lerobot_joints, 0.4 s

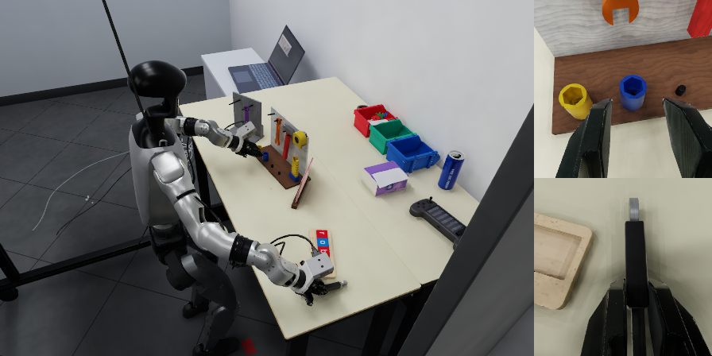R joints -21 -55 -17 47 21 30 39, 300 -442 14, 72 -7 -69, -11 -99 -1, 13. L joints -31 47 -32 -22 -81 32 58, 348 139 56, 83 -1 -56, -2 -100 -1, 35. Camera -80 -961 913, 30 71 -64, 92 -39 0
{"right_j1.pos": -21.4, "right_j2.pos": -55.5, "right_j3.pos": -16.8, "right_j4.pos": 47.1, "right_j5.pos": 20.7, "right_j6.pos": 30.2, "right_j7.pos": 38.8, "right_grip.pos": 15, "left_j1.pos": -31.2, "left_j2.pos": 46.9, "left_j3.pos": -32.3, "left_j4.pos": -22.0, "left_j5.pos": -81.4, "left_j6.pos": 32.4, "left_j7.pos": 57.8, "left_grip.pos": 42}

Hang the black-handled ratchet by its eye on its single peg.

{"right_j1.pos": -1.9, "right_j2.pos": -49.4, "right_j3.pos": -26.4, "right_j4.pos": 22.8, "right_j5.pos": 30.6, "right_j6.pos": 18.1, "right_j7.pos": 51.0, "right_grip.pos": 0, "left_j1.pos": -29.8, "left_j2.pos": 48.3, "left_j3.pos": -30.6, "left_j4.pos": -23.5, "left_j5.pos": -83.6, "left_j6.pos": 31.7, "left_j7.pos": 55.4, "left_grip.pos": 43}
